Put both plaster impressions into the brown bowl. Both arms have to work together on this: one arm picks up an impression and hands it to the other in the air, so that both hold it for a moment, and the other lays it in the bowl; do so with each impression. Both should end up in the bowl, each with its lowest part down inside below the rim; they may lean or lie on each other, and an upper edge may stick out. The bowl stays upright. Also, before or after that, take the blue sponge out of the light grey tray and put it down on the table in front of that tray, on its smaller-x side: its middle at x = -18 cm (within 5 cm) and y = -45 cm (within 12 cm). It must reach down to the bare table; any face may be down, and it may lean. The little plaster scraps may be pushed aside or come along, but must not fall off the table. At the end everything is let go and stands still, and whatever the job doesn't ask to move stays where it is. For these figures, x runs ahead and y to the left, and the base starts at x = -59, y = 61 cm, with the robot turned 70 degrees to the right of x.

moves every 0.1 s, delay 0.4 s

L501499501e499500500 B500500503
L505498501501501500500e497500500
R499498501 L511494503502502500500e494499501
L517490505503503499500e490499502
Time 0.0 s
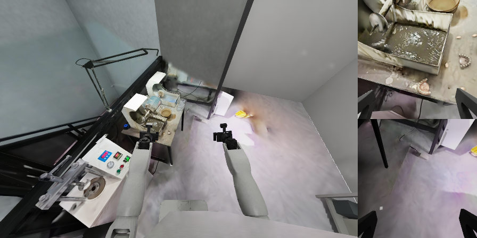C551 R581684361507563578599487502089e574652211 L441683362493562578599514497089e447652211 E500551

L522486507504504499500e486498503
L526483507505505500500e483498504
L530482505505506500500e480497504
L534483502504507499500e478496504
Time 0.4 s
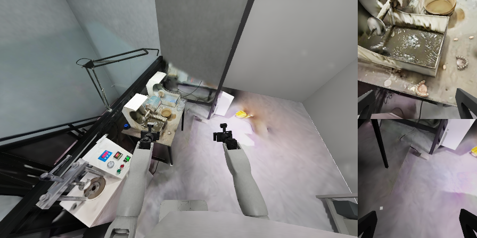C551 R581684361507563578599487502089e574652211 L444681363495561579599515496089e445651212 E500551

L536485498504507499500e475495504
L537487494504507499500e473494504
L539491489503508499500e471493504
L538496484502507499500e469492504
